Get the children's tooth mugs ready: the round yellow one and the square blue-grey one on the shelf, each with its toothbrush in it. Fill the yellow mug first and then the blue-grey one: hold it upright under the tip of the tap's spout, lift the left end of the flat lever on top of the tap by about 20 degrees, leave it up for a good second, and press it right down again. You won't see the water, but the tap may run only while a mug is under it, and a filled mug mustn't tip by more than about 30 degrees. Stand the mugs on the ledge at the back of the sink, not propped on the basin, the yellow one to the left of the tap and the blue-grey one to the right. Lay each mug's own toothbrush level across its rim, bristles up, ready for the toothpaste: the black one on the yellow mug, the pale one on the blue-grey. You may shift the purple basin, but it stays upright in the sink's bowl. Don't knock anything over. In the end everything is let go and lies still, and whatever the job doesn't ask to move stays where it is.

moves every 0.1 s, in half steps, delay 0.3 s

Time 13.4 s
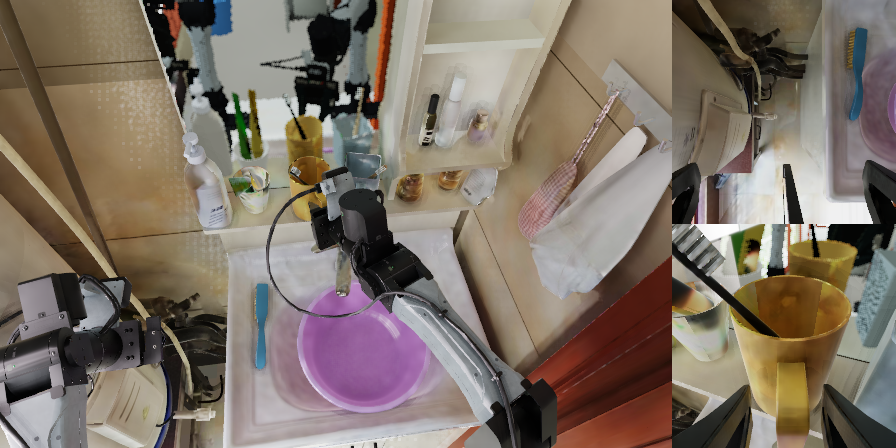C552 R496647381457531585589499545043 L420663318494588548599499515098

R503496503
R501496503
hold
hold
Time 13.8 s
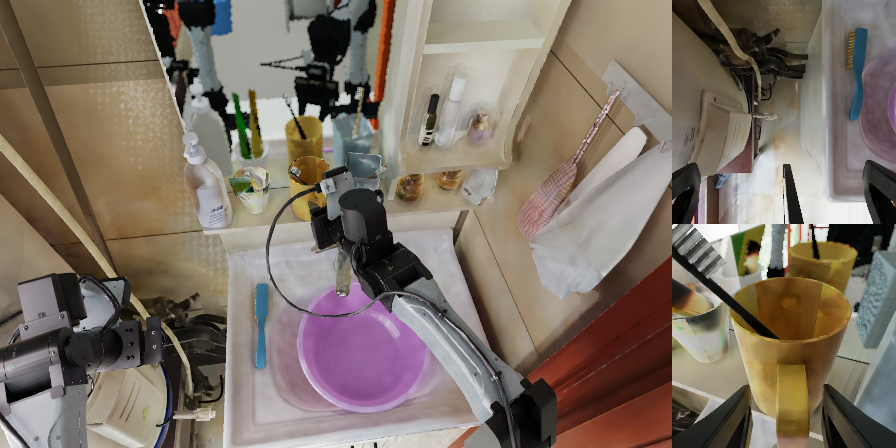C552 R496647382457530585589499545043 L420663318494588548599499515098

hold
R502500501499500502460 L500500500500500500460
R505500502499500502460 L500500500500500500460
R505500502500498500482 L500500500500500500460
R504500502500498500486 L500500500500500500478
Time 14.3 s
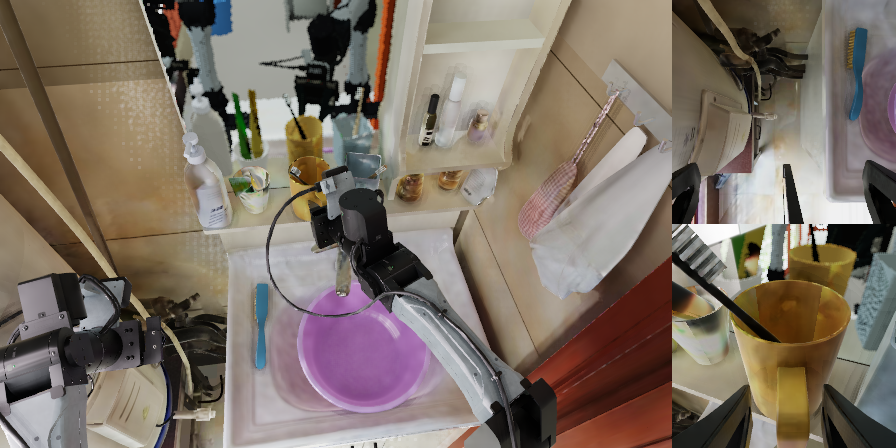C552 R496647382457530585589500545031 L420663318494588548599499515088

R505500502500500500486 L500500500500500500490
R505500502500500500486
R504486502
R504472502
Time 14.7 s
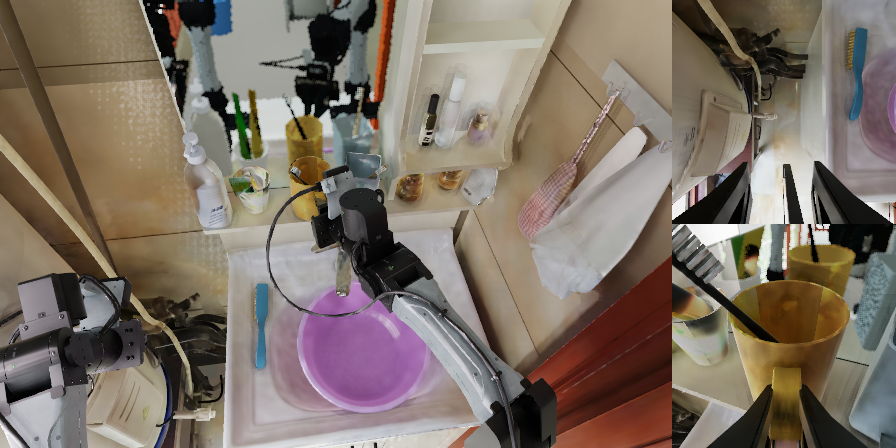C552 R496647382457530585589500545016 L420663318494588548599499515038

R503460488
R505454478504498500490
R514464445
R519470412
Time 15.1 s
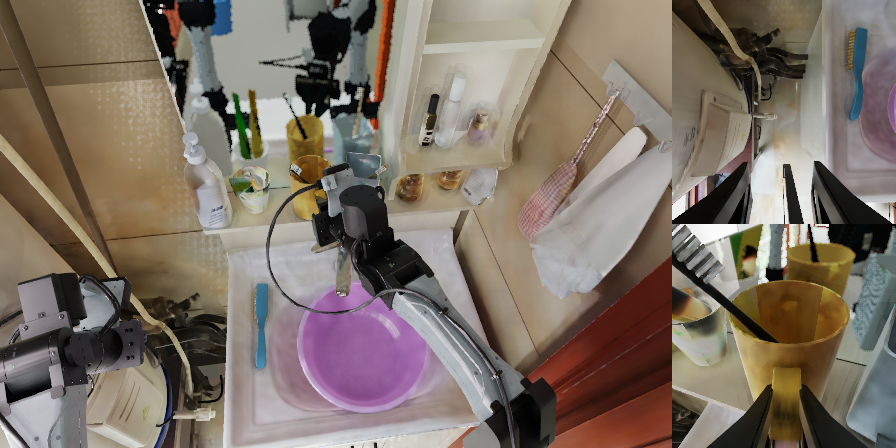C552 R497645382458531585590500544016 L420663318494588548599499515038

R531470380
R534474364
R537502368502506501490 L514504508503496493500
R538534379498512499490 L525510518506494487500
